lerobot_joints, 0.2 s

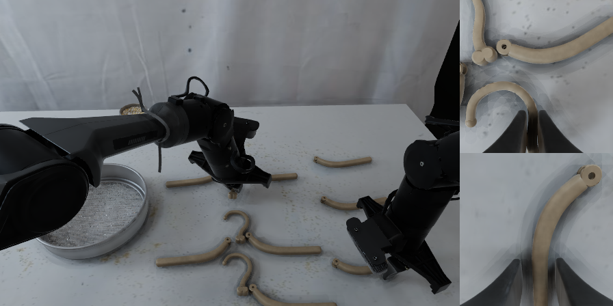R joints 6 104 -47 0 39 -104, 273 -272 14, -1 -1 -100, 95 31 -1, 28. L joints -39 136 -113 -1 48 -7, 451 -35 26, 28 -21 -94, -49 -87 5, 8. Camera 2 -16 485, 77 -1 -64, -2 -100 -1
{"right_j1.pos": 6.2, "right_j2.pos": 103.9, "right_j3.pos": -47.4, "right_j4.pos": 0.3, "right_j5.pos": 39.5, "right_j6.pos": -104.0, "right_grip.pos": 28, "left_j1.pos": -39.5, "left_j2.pos": 136.4, "left_j3.pos": -112.6, "left_j4.pos": -0.9, "left_j5.pos": 47.6, "left_j6.pos": -7.5, "left_grip.pos": 8}

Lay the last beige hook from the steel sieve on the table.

{"right_j1.pos": 6.4, "right_j2.pos": 104.1, "right_j3.pos": -47.4, "right_j4.pos": 0.4, "right_j5.pos": 39.3, "right_j6.pos": -103.9, "right_grip.pos": 26, "left_j1.pos": -39.4, "left_j2.pos": 137.3, "left_j3.pos": -112.3, "left_j4.pos": -2.1, "left_j5.pos": 47.7, "left_j6.pos": -6.9, "left_grip.pos": 22}
